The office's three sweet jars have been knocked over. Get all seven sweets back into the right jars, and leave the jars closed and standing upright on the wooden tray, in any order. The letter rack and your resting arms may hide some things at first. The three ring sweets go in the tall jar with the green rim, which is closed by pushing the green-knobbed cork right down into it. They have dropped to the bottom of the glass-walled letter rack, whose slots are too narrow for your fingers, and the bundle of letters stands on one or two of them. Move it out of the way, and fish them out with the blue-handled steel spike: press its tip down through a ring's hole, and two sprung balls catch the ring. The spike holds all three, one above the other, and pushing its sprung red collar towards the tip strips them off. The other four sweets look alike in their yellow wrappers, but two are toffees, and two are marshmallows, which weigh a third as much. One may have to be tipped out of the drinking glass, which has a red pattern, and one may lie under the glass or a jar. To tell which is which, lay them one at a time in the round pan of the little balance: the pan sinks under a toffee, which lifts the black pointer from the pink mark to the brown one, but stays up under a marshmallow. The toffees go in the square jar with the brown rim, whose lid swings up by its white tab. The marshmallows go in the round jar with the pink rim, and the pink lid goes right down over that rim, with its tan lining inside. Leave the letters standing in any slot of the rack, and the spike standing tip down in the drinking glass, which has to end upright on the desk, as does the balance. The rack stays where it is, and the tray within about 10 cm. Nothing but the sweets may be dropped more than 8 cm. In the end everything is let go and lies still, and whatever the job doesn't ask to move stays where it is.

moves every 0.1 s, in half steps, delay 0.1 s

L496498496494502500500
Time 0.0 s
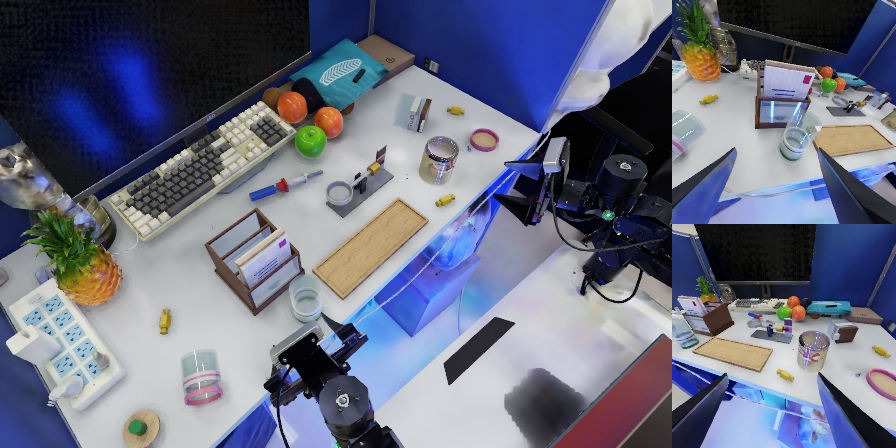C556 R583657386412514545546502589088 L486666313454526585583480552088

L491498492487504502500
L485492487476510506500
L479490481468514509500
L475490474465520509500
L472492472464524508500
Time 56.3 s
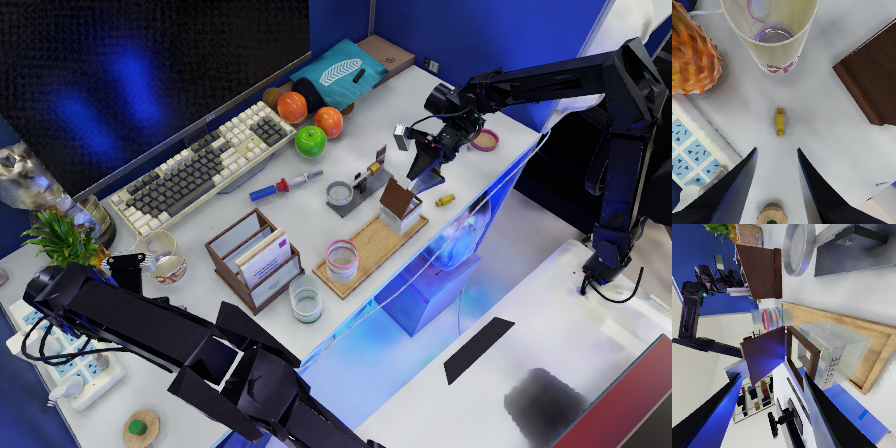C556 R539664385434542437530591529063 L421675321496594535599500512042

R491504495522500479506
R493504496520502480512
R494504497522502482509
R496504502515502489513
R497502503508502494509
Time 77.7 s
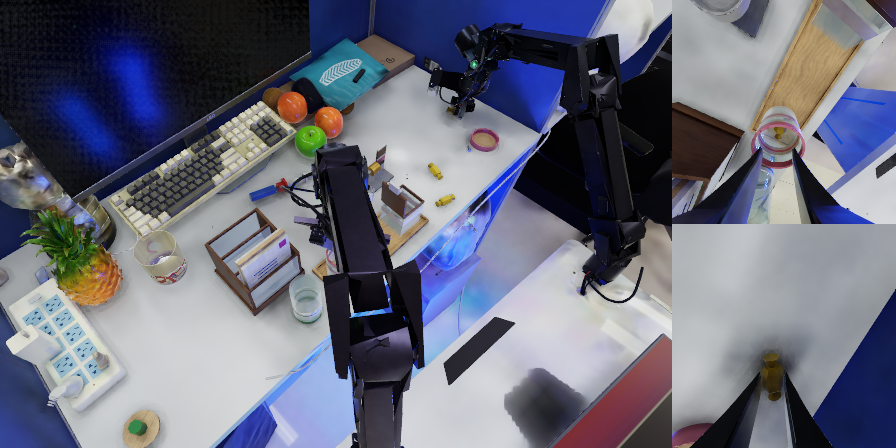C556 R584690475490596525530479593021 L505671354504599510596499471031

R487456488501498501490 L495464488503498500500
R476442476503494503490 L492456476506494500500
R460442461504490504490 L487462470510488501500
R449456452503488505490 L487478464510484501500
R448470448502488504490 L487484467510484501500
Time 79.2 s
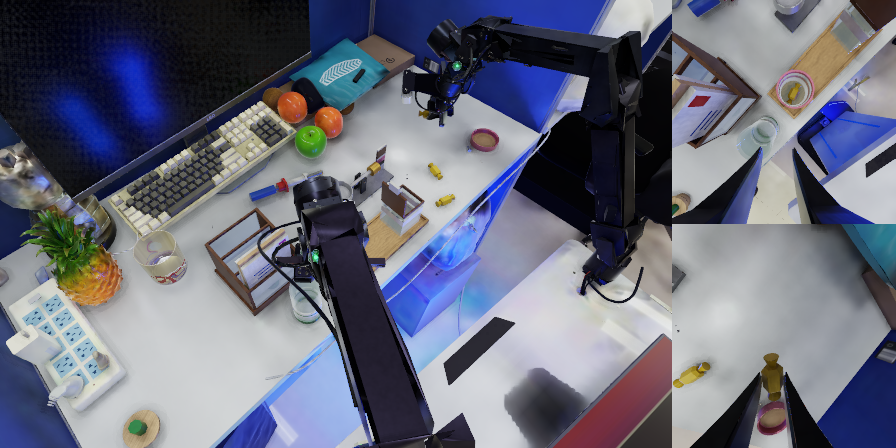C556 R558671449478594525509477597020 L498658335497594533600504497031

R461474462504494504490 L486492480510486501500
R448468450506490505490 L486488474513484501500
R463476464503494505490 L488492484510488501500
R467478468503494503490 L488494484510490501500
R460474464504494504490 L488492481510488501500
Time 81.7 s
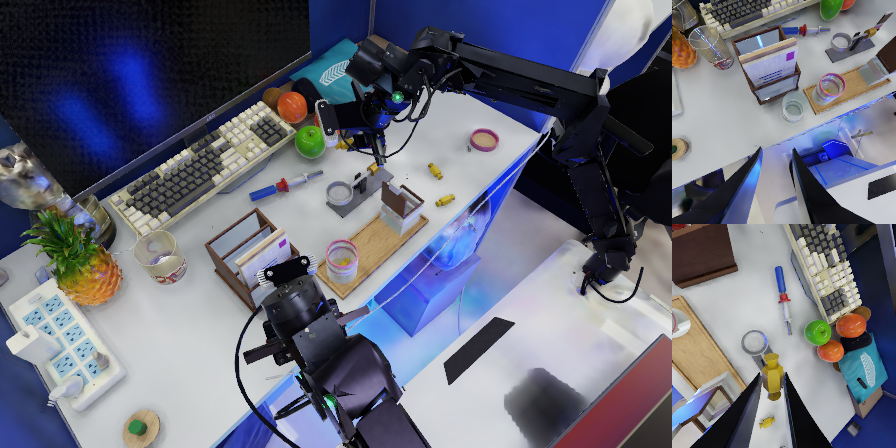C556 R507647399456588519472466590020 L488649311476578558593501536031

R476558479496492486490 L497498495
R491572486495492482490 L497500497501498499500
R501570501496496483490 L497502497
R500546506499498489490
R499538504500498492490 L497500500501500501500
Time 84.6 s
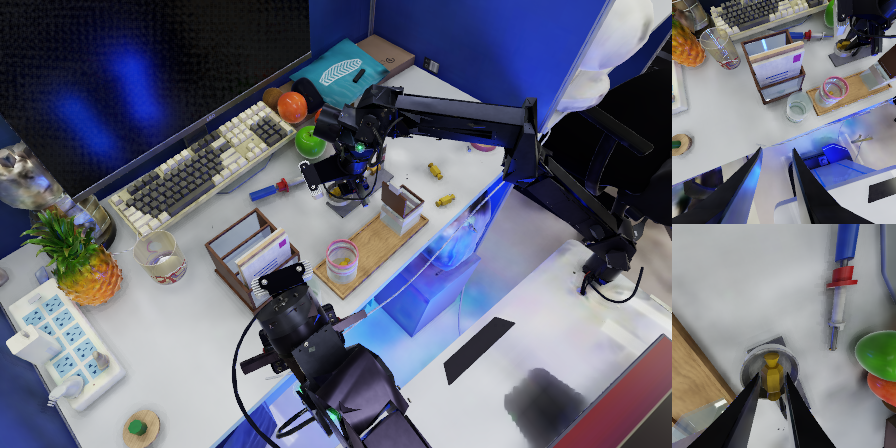C556 R504679396476597511460480589027 L486648309474576559592501539031

R499490499
R500492500
R500492500
R500492500
R500494500
R500496500
hold
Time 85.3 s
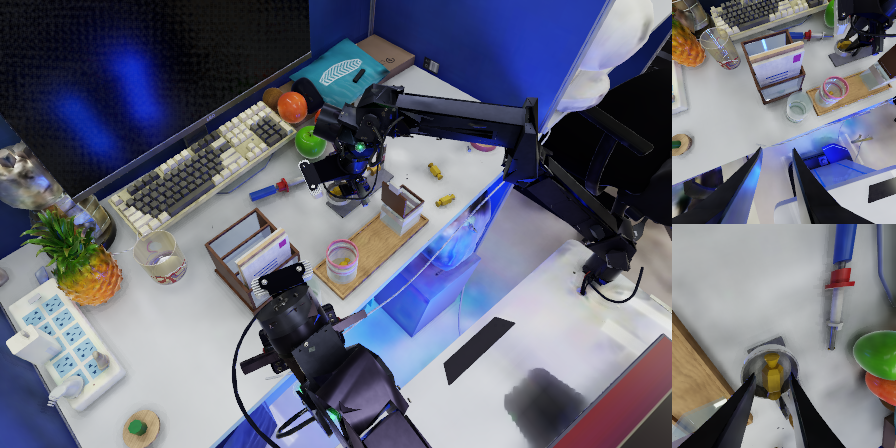C556 R504678396476596511459480589032 L486648309474576559592501539031

hold
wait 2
R500502503
R502504504
R502504504
hold
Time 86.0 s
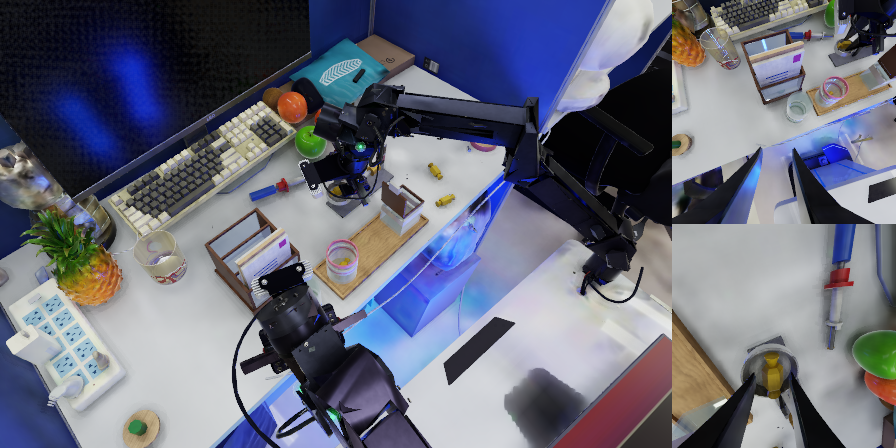C556 R504678396476596511460480589032 L486648309474576559592501539031

R499500501499500501477
R499500501499500501477
R499500501500500500488
R500500500500500500490
R500500500500500500490
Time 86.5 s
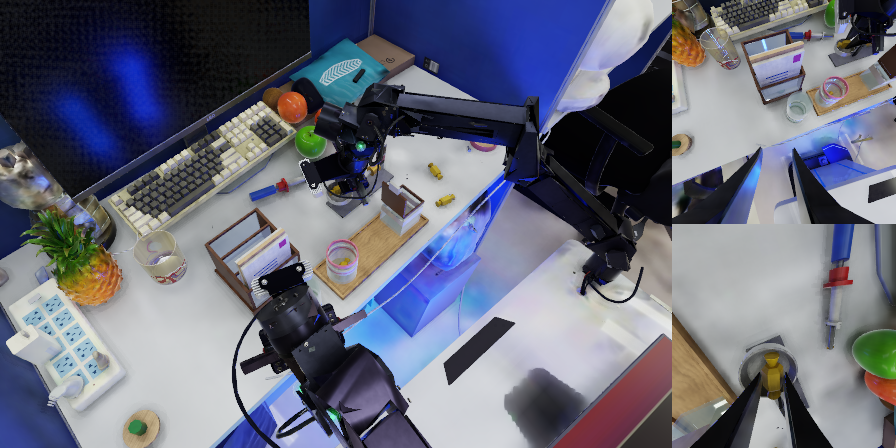C556 R504678397476596511460479589020 L486648309474576559592501539031

R501502499500500500490
hold
hold
hold
hold
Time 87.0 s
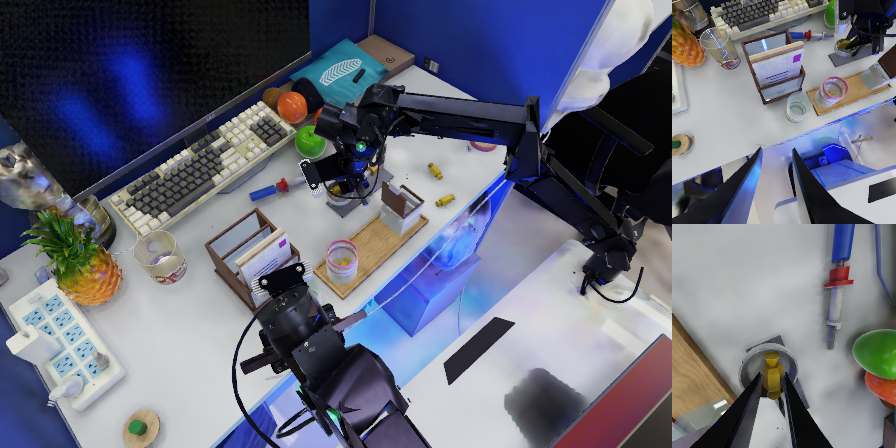C556 R504678397476596511460479589020 L486648309474576559592501539031

R500488500
R499478499502500504490
R500462479502504510490
R501454460499508513490
R494454441499514516490
R493466432498518514490
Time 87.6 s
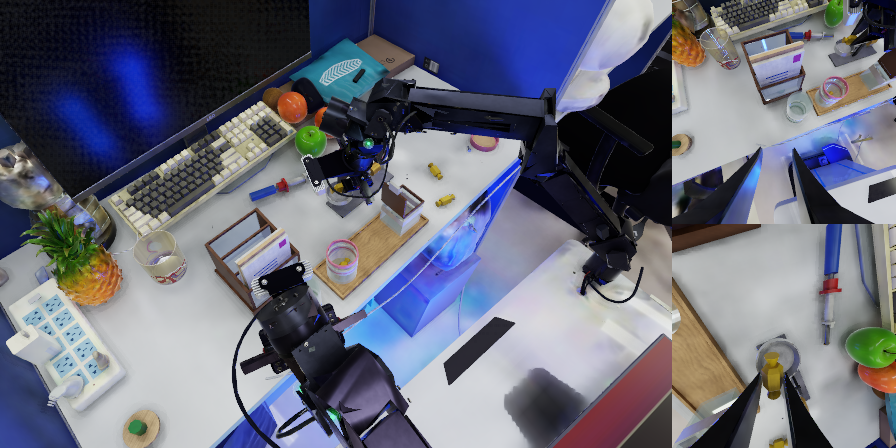C556 R505670391471595512463477590020 L486648309474576559592501539031

R496478432496520510490
R498478434496520510490
R499478435496522510490
R499478432495522512490
R498482431494524513490
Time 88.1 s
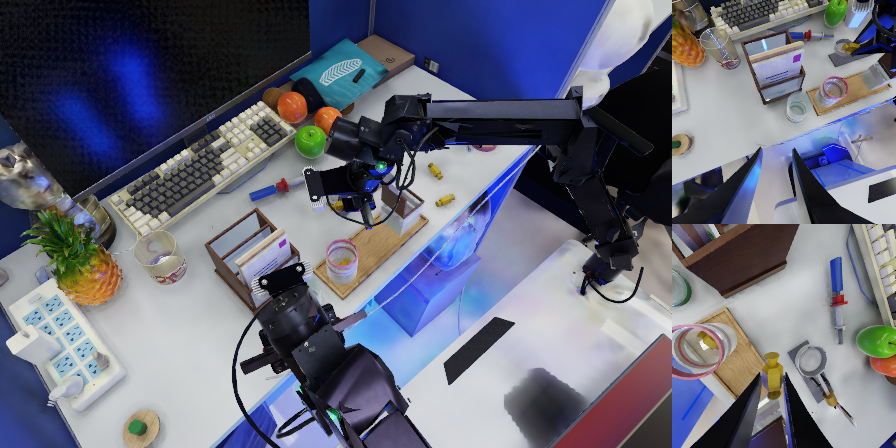C556 R505664374465593514476477594020 L486648309474576559592501539031

R496488435496524513490
R496492445495522512490
R496494462498516509490
R497502473498514509490
R497508479499514507490
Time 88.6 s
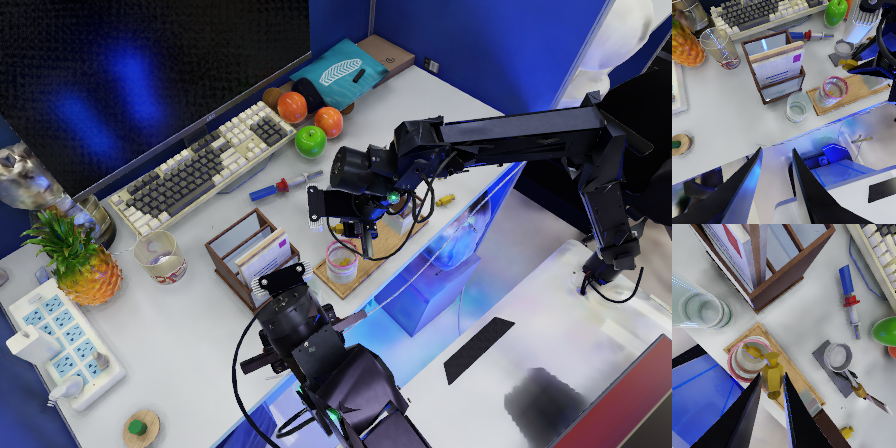C556 R505662360460590515490479597020 L486648309474576559592501539031

R496510480497512506490
R496508483497510506490
R495506488499508507490
R497504489499508507490
R495508493499506504490
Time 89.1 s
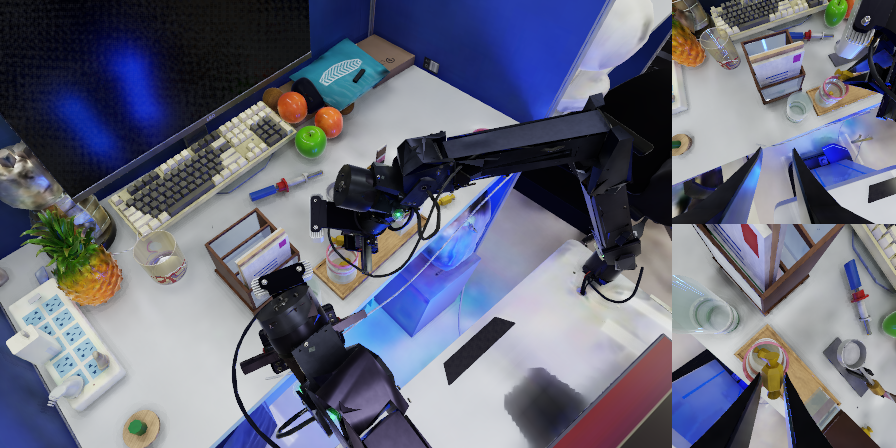C556 R505664355458589516496481598020 L486648309474576559592501539031

R496510496500506503490
R496512499
R496510499
R496506502
R497506503
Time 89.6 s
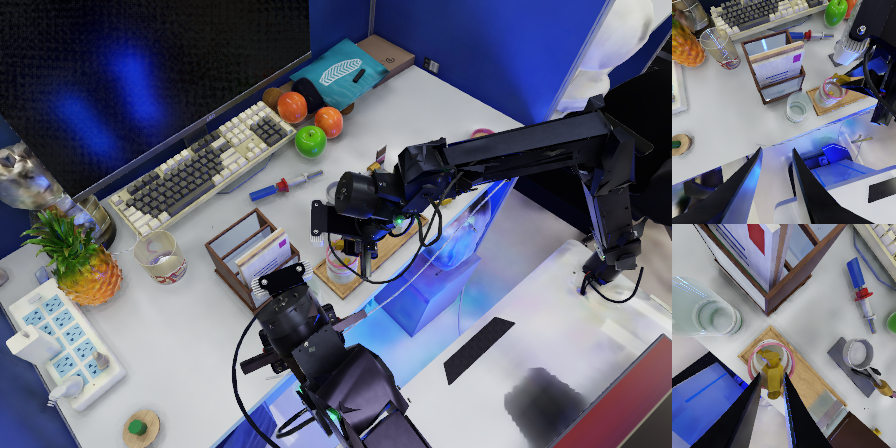C556 R505666353457589516498481598020 L486648309474576559592501539031

R497506503
R497504503
R497504503
R496504502
R499504501
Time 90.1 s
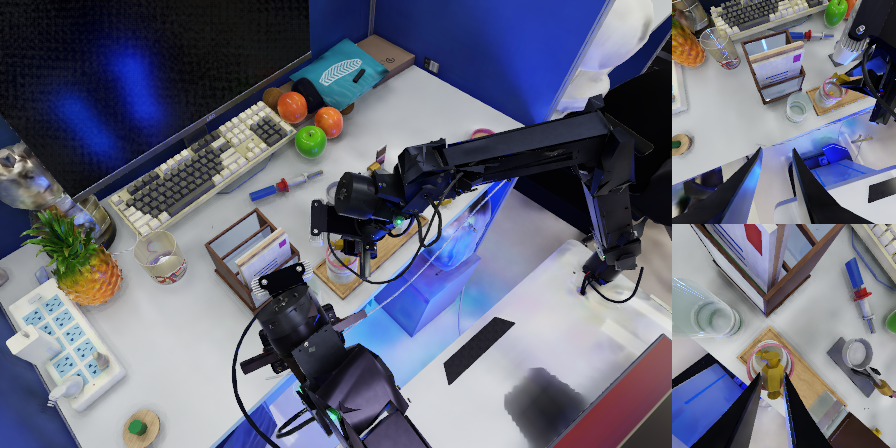C556 R505666354457589517499481598020 L486648309474576559592501539031

R500504500
hold
hold
R500508500
R500512500
R500516500
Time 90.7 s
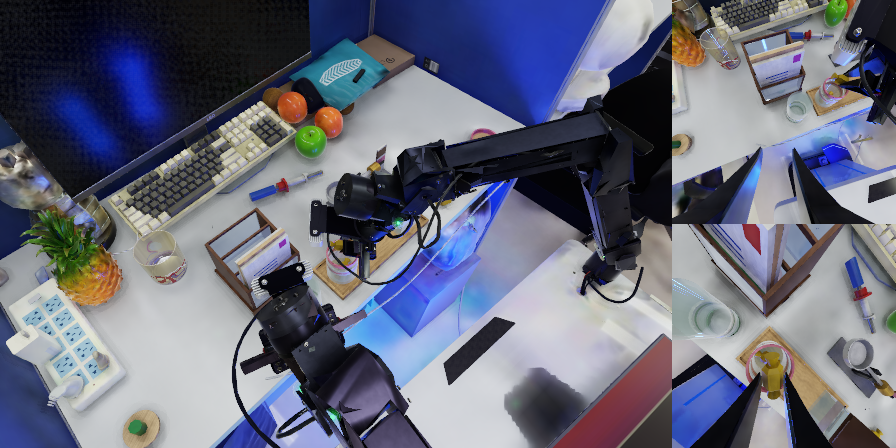C556 R505667354457589517500481598020 L486648309474576559592501539031

R500516500
R499514499
R499512499
R500510500
R500506500500500500514
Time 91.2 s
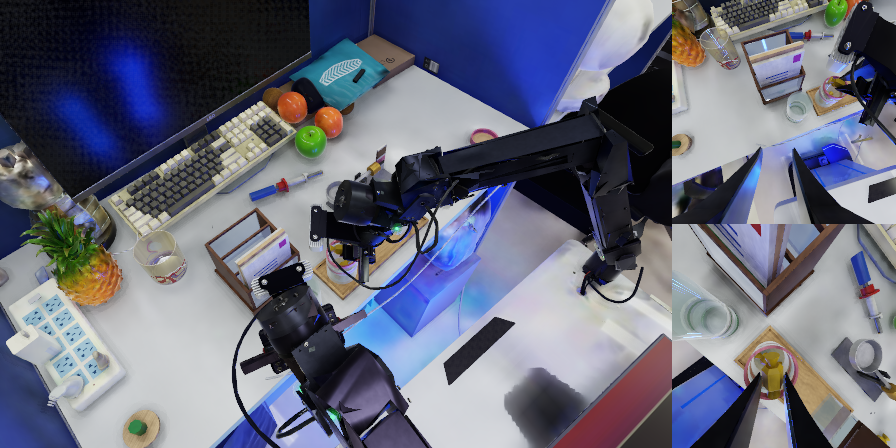C556 R505670354457589517500481598020 L486648309474576559592501539031

R500500500500500500512
R500500500500500500508
hold
hold
hold
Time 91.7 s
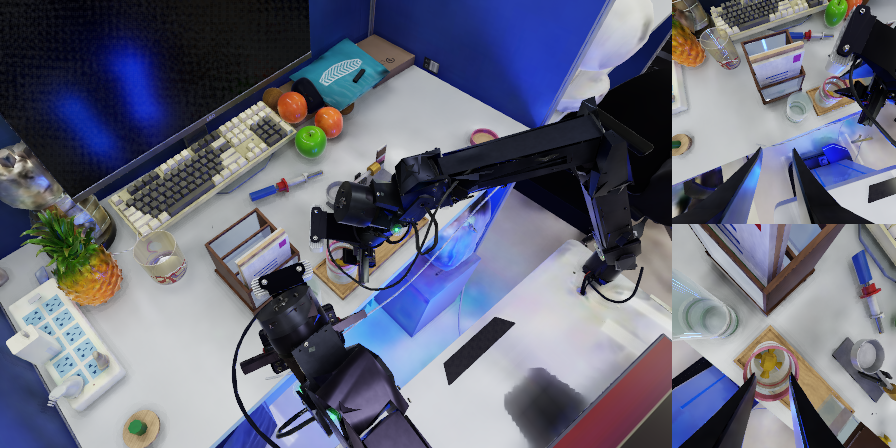C556 R505670354457589517500481598031 L486648309474576559592501539031

hold
R504490498
R508480497
R527456500500504500500
R543432503499506501500
R562414515496514502500
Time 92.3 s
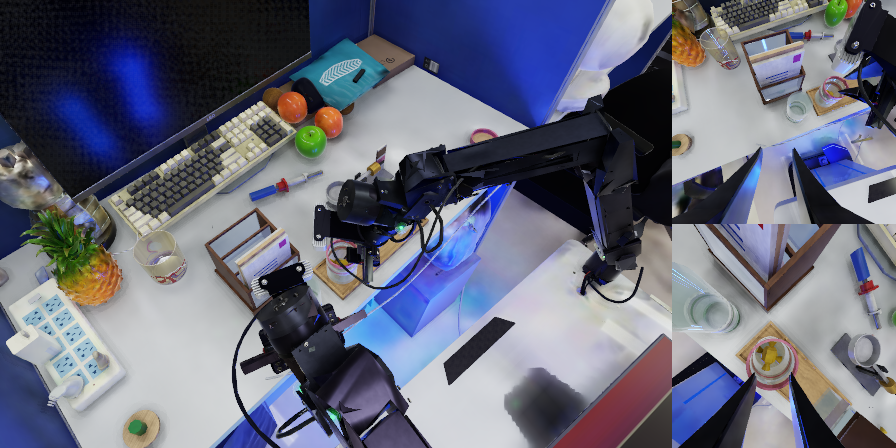C556 R508666353458589518500481598031 L486648309474576559592501539031

R575416527496520499500
R586418536494526497511
R589418539494526497511
R589428542494528497506
R587438543494528497500
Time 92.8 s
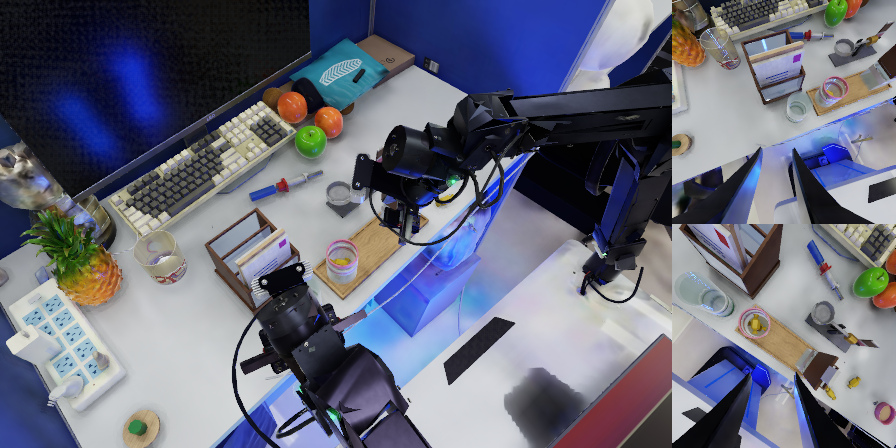C556 R524646360460589521517485597041 L486648309474576559592501539031

R574474553494530497500
R561506558494532497500
R544518547494526497500
R534522549496524502500
R530528551495524503500
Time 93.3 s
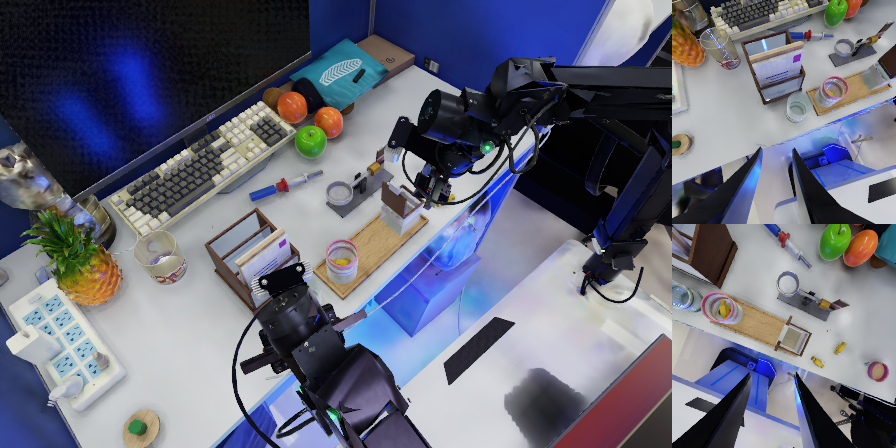C556 R539643371467591526538488592041 L486648309474576559592501539031

R533536556495528503500
R519522533495518503500
R519520533496518504500
R524528543495522503500
R533536556495526503500
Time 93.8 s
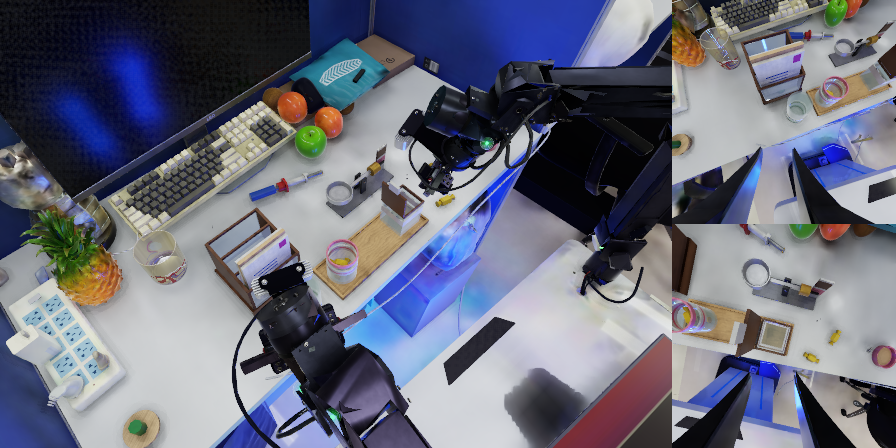C556 R546651382471591529555491583041 L486648309474576559592501539031

R519524536496516504500
R517520534496516504500
R524528543495522503500
R533538556493528502500
R520524534495518503500
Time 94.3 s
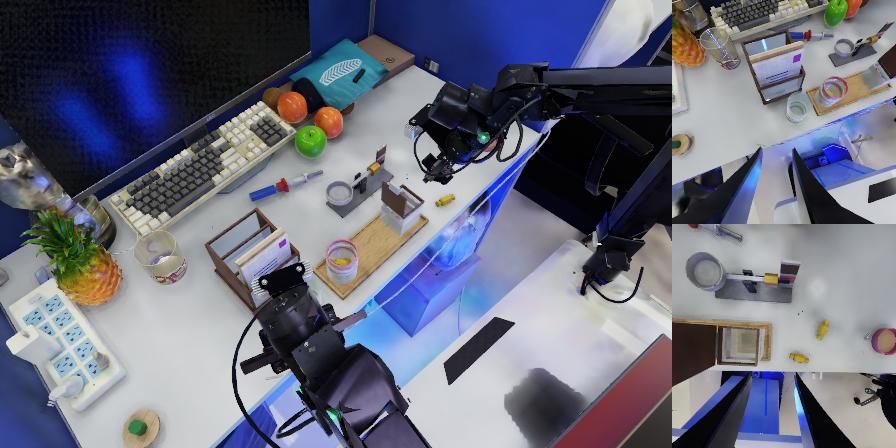C556 R553659393476592531569494572041 L486648309474576559592501539031

R517524534496516504500
R524532543495520503500
R533538556495526503500
R520526534496518502500
R517524529496514502500
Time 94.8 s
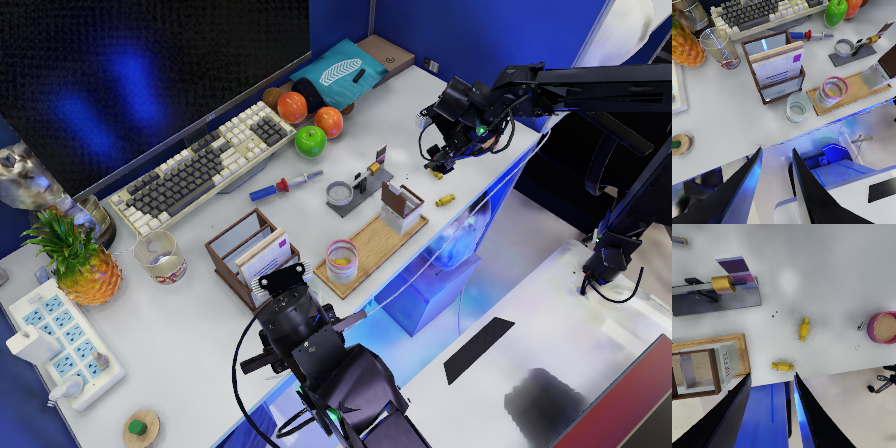C556 R559666404481593532581497559041 L486648309474576559592501539031

R517524532496516502500
R522528536496518502500
R516522527496514502500
R511518521496510502500
R508514512496506502500
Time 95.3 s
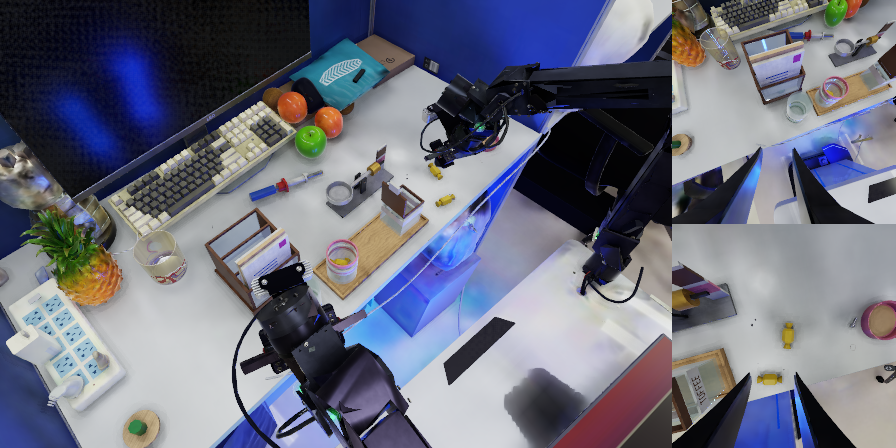C556 R563671411484593532587499549041 L486648309474576559592501539031

R508512509497506500500
R508510509
R509510511497506500500
R509510511497506500500
R508512509497506500500
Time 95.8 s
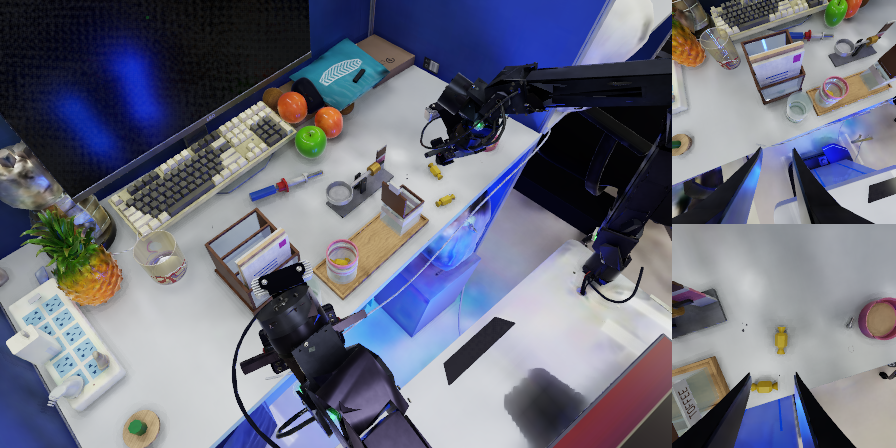C556 R565673414485594532590499544041 L486648309474576559592501539031

R505510507
R503506503
R503504500
hold
hold
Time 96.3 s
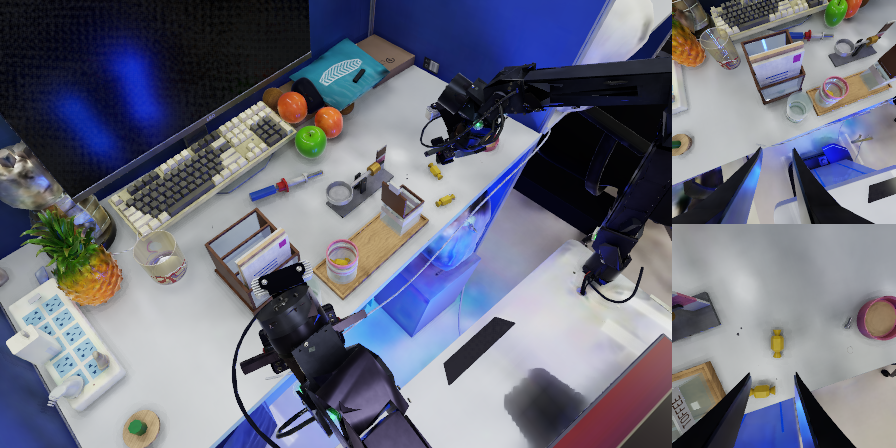C556 R565674415486594532591500542041 L486648309474576559592501539031

hold
hold
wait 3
R497516506
R495534512
R494546516
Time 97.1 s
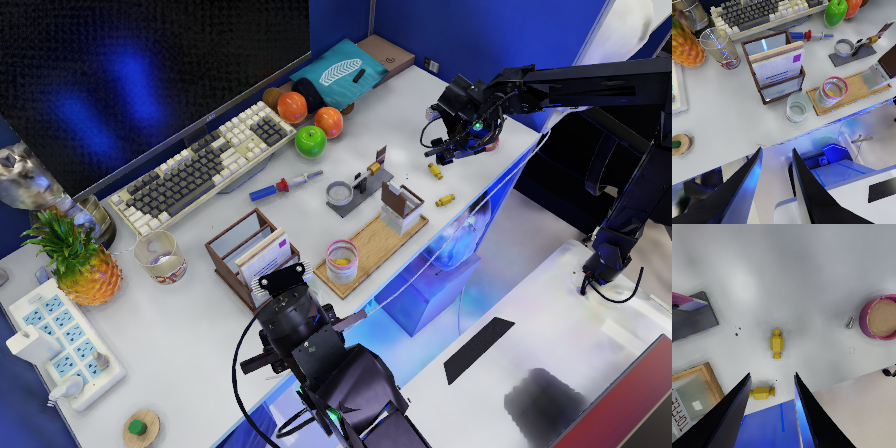C556 R565677416486594531591500542041 L486648309474576559592501539031

R491544516
R489536515
R491528513
R493524510
R495520509
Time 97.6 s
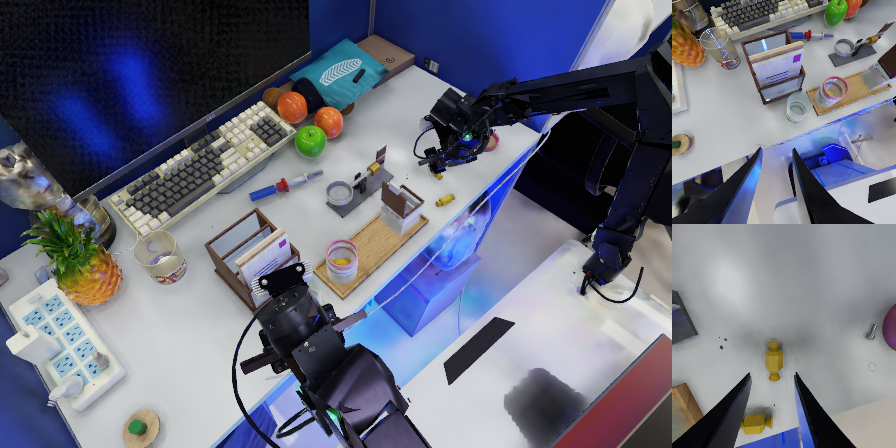C556 R564686419486594531591500542041 L486648309474576559592501539031

R496516507
R497510506
R497510503
R496512504
R497514506
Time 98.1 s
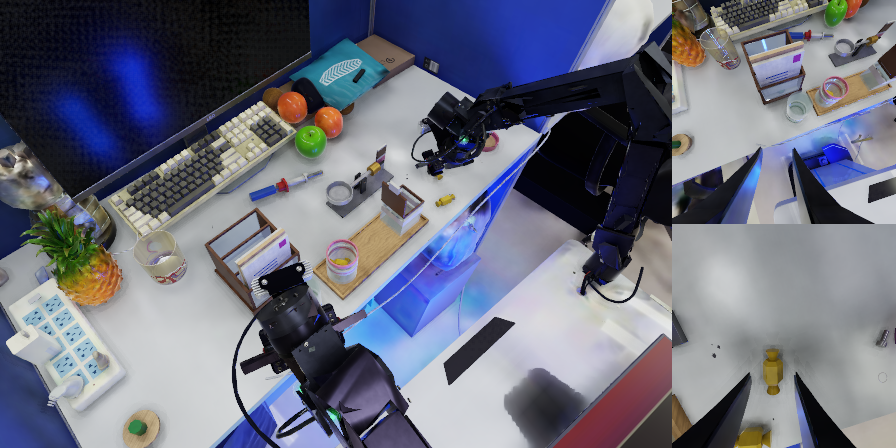C556 R564689420486594531591500542041 L486648309474576559592501539031

R497512506
R497506503
hold
R500502500500498500468
R500502500500498500468
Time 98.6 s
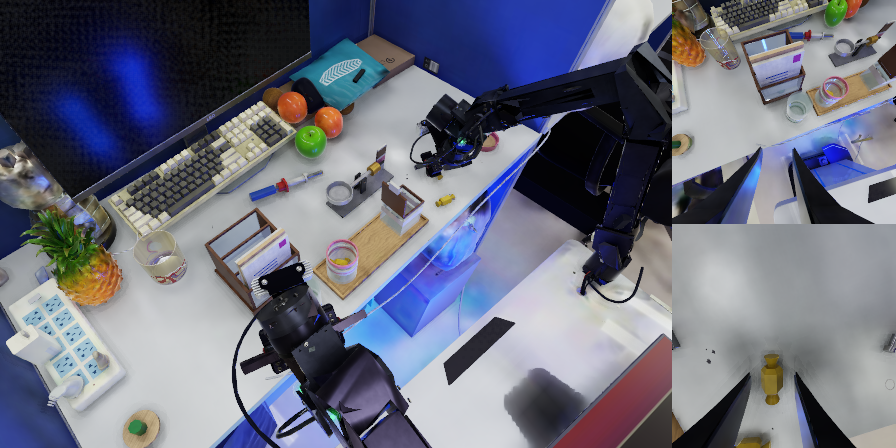C556 R563691421486594531591500542035 L486648309474576559592501539031

R500500500500500500481
R500500500500500500489
R500500500500500500489
R500500500500500500489
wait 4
R500490500
R500480500
R495460493500496500490
R489440488501490501490
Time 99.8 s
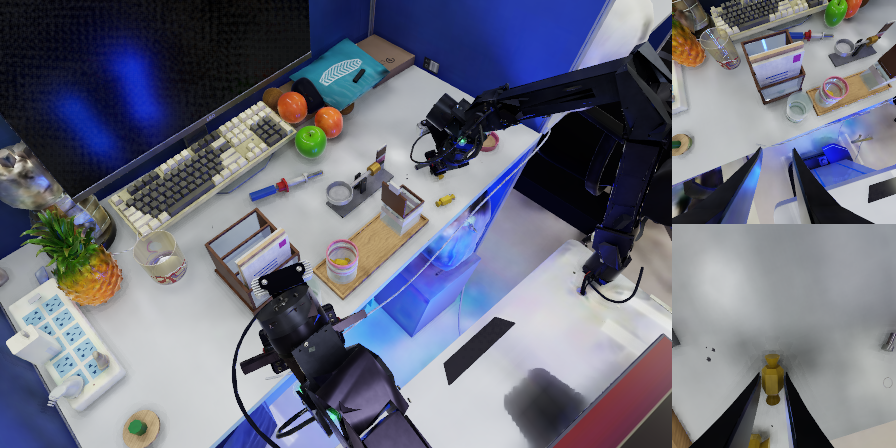C556 R564690420486594530591500542021 L486648309474576559592501539031

R479432470501480501490
R472434456500470500490
R467438444499462499490
R466438442499460499490
R463438440499458499490
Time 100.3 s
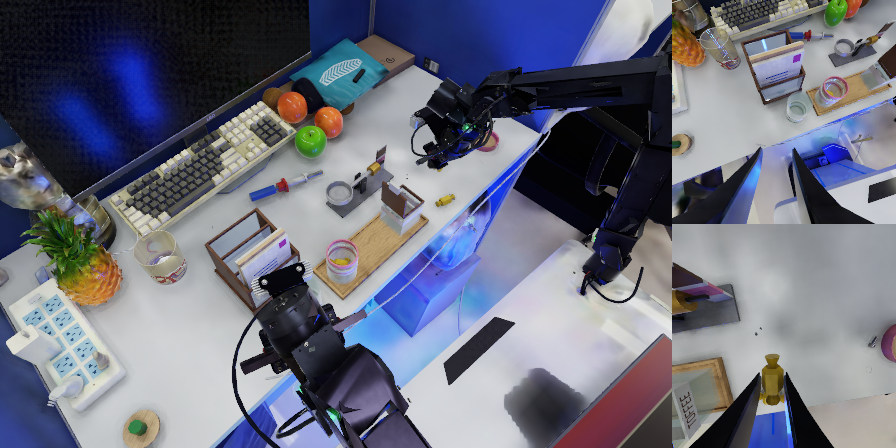C556 R557676412479594527580500560021 L486648309474576559592501539031

R464438441500458500490
R466438440500458500490
R466438440501458499490
R467452441501458499490
R470466444500458500490
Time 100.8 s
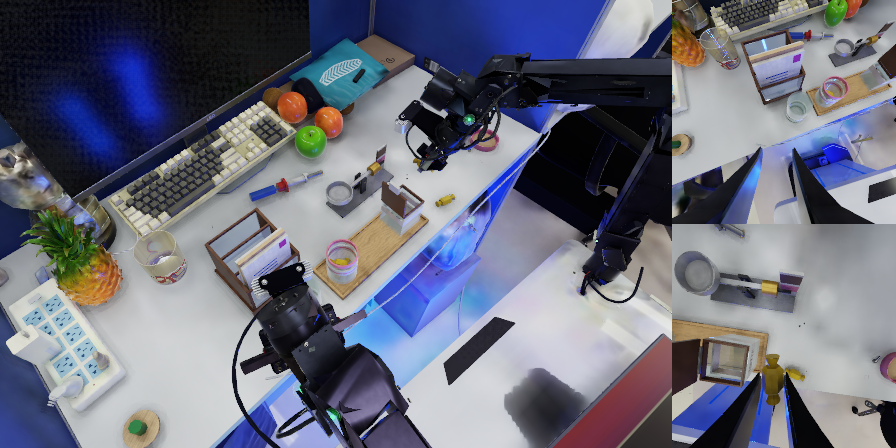C556 R548662399472594519556500583021 L486648309474576559592501539031

R470494449500460500490
R472514456500464500490
R480516471500476500490
R483518480501484501490
R482516484500488503490
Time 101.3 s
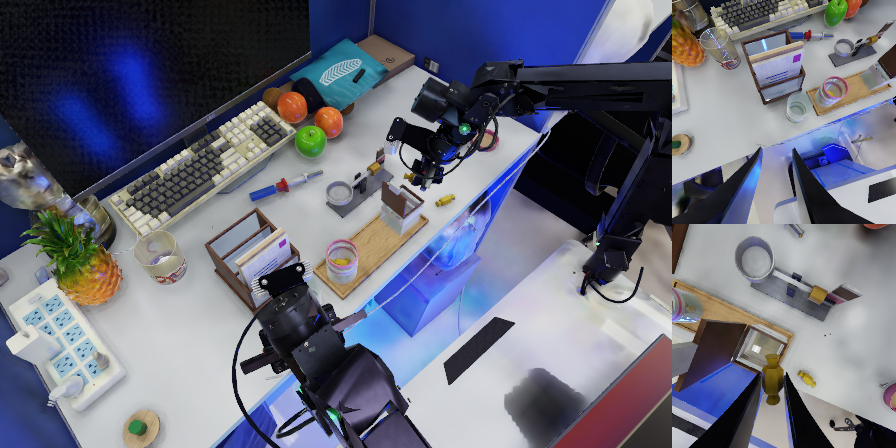C556 R542662390469594511533500594021 L486648309474576559592501539031

R484518485500490503490
R487514488500492503490
R489512488501494501490
R490508491
R493506493
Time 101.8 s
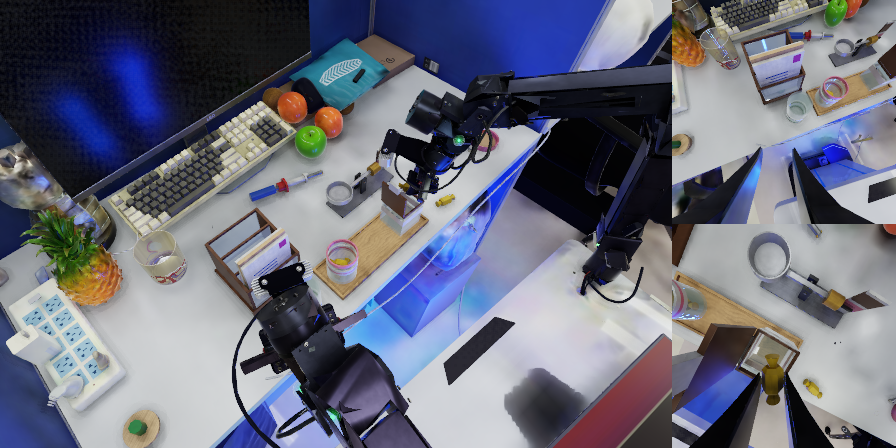C556 R539666387467594510528500596021 L486648309474576559592501539031

R491508495
R491510492
R493510493
R494504497
hold
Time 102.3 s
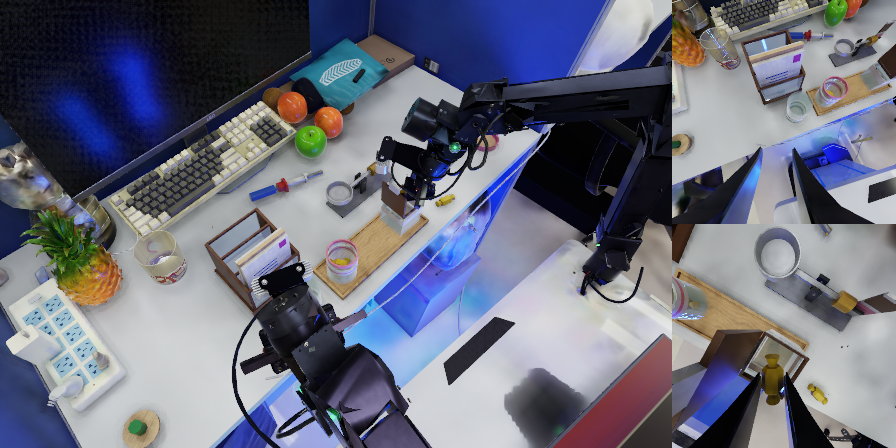C556 R538669385467594509526500597021 L486648309474576559592501539031

hold
hold
hold
R499504499
R500510500
R500512500
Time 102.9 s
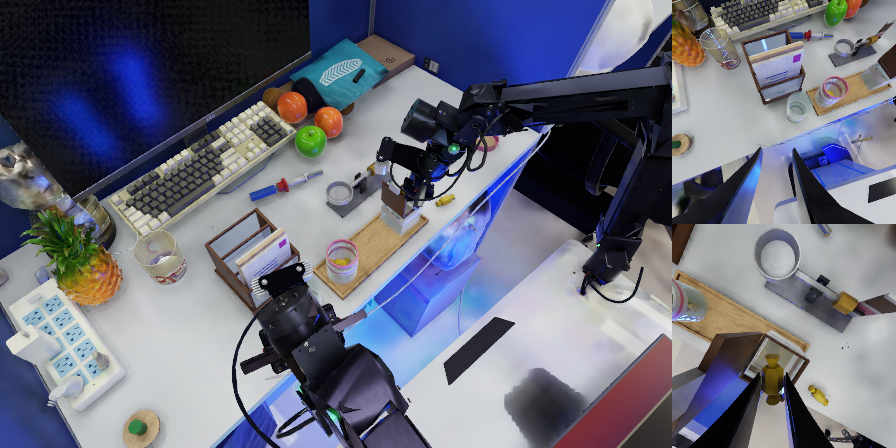C556 R538669385467594509526500596021 L486648309474576559592501539031

R500512500
R500512500
R501508501499500499514
R501502501500500500512
R500500500500500500508
